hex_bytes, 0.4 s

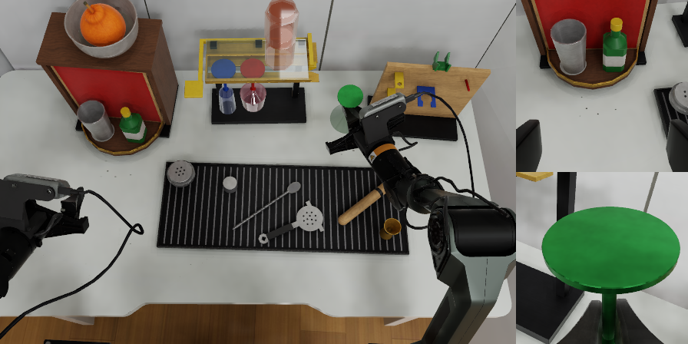R 189 849 501, -33 29 90, 91 -14 39, 7. L -339 743 277, 11 57 81, 99 0 -14, 71. Camera 1001, 0 92 39, 100 0 0

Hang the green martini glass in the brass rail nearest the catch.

8D98239E25B1749A31FFF800800800800800800484
